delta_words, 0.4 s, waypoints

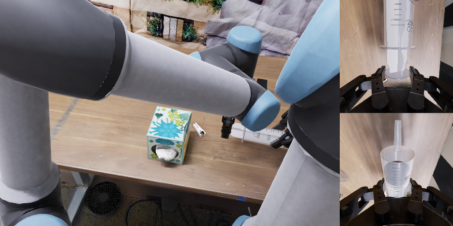R 298 599 508, -47 87 14, -28 0 -96, 46. L 163 601 548, -1 100 -1, -27 -1 -96, 48. Camera 713, 0 70 71, 100 1 0

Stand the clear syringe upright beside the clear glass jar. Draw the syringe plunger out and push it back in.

R left 13 up 11 away 2 tipaway 0 close 40 L right 19 up 11 near 6 tipaway 0 close 40
